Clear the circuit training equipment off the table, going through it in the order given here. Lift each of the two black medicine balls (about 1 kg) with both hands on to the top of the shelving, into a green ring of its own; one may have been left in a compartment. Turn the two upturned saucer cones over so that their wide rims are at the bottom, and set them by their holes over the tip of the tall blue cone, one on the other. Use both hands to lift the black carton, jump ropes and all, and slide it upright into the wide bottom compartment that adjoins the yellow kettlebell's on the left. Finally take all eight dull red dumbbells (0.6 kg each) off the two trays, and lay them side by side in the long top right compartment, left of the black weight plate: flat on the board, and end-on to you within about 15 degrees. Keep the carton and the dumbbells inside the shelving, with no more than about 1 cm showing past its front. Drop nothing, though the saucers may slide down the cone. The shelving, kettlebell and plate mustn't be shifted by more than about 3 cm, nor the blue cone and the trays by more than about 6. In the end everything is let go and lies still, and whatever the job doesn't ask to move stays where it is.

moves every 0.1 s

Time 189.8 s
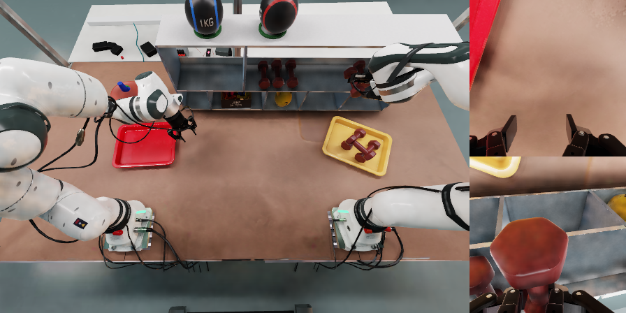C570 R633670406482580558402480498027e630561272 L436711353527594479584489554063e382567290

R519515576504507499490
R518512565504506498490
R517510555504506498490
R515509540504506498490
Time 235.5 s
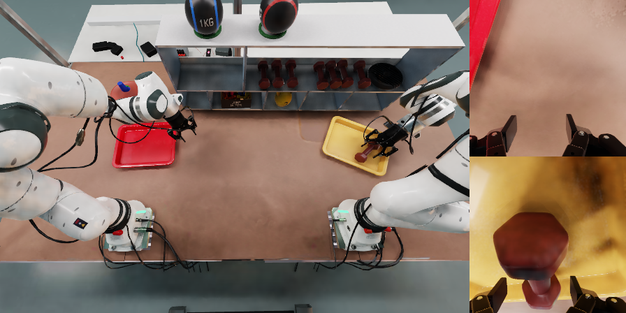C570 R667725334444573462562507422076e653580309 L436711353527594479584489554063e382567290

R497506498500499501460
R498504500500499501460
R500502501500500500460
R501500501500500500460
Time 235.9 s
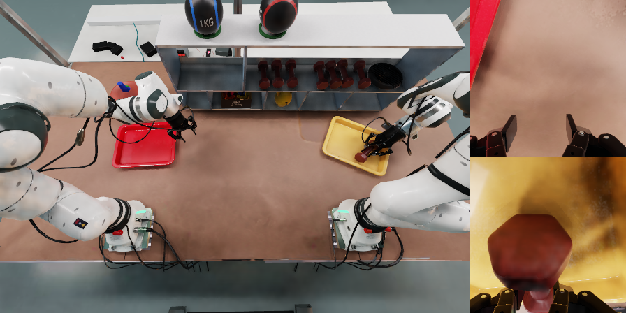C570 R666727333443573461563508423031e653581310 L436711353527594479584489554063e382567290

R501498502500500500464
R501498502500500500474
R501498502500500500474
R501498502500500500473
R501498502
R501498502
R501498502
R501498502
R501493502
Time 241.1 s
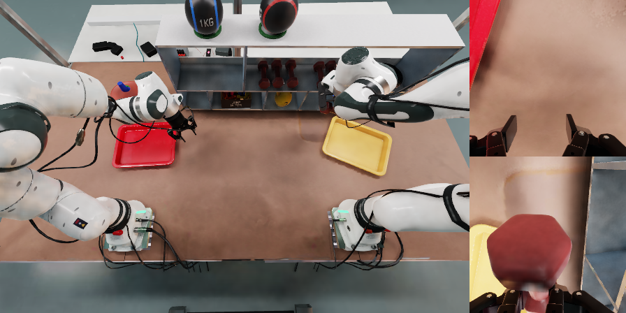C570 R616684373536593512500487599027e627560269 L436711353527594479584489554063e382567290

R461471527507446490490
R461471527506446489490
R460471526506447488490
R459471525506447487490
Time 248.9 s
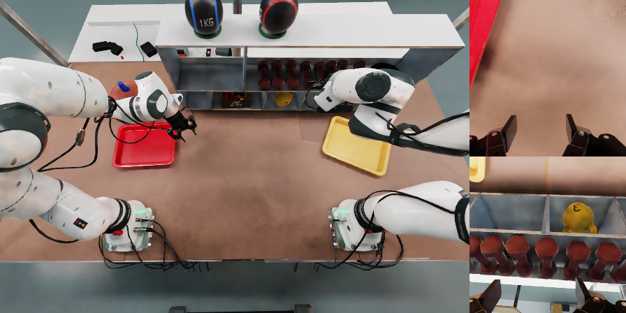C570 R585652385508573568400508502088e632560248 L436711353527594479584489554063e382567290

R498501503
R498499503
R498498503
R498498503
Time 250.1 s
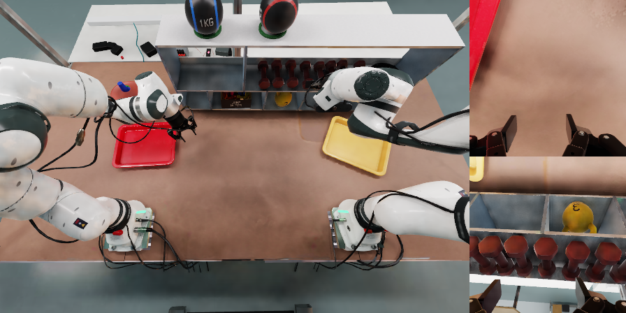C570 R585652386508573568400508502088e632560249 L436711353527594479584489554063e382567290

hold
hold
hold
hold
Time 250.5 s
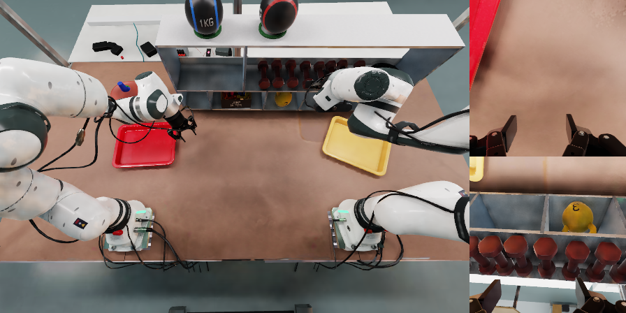C570 R584652386507573568400508502088e632560249 L436711353527594479584489554063e382567290

hold
hold
hold
hold
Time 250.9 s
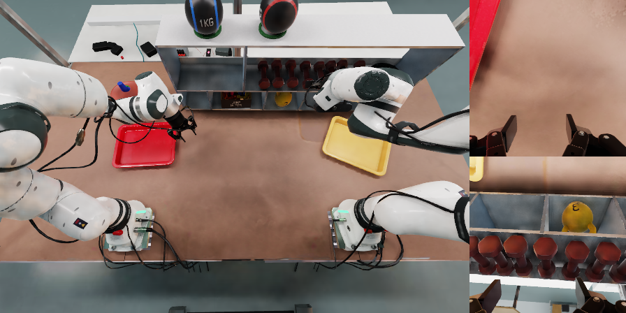C570 R584652386507573568400508502088e632560249 L436711353527594479584489554063e382567290

done
